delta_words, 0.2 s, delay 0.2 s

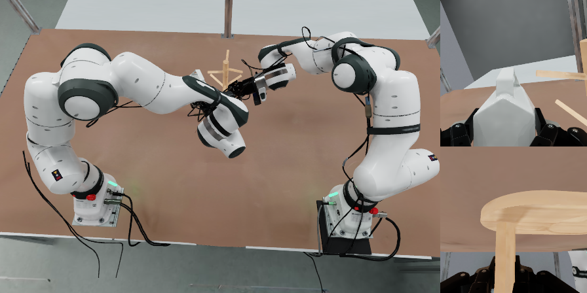R 18 1020 781, -91 41 -10, 11 0 -99, 25. L -79 848 686, -39 14 91, 90 28 34, 70. Camera 1087, 0 90 44, 100 0 0

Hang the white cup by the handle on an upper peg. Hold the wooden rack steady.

R right 0 close 25 L right 13 up 5 away 8 tipaway 2 cw 1 tipleft 1 close 40
